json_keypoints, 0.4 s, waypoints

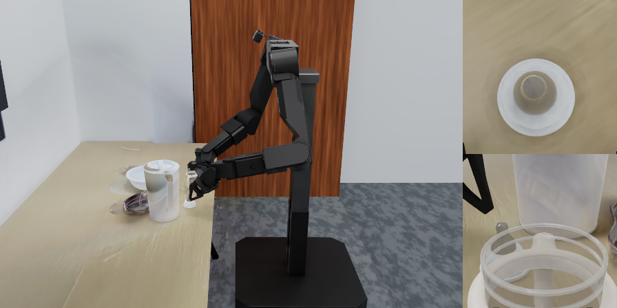R 491 150 62, 27 96 -5, 96 -27 0, 39. L 458 306 56, 51 -32 -80, -55 -84 -1, 69. Base. Camera 301 1981 846, 1 -94 -34, -100 -1 0
{"right": {"points": [459.2, 34.4, 67.6, 463.2, 157.8, 62.2, 519.7, 142.0, 62.0]}, "left": {"points": [397.4, 344.6, 152.1, 434.0, 269.0, 55.7, 482.5, 343.2, 56.7]}, "base": [0.0, 0.0, 0.000]}

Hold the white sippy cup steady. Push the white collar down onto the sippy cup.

{"right": {"points": [459.1, 34.4, 67.7, 468.4, 156.3, 62.2, 514.5, 143.4, 62.0]}, "left": {"points": [424.3, 333.9, 125.1, 461.4, 257.6, 28.9, 510.8, 333.6, 30.4]}}
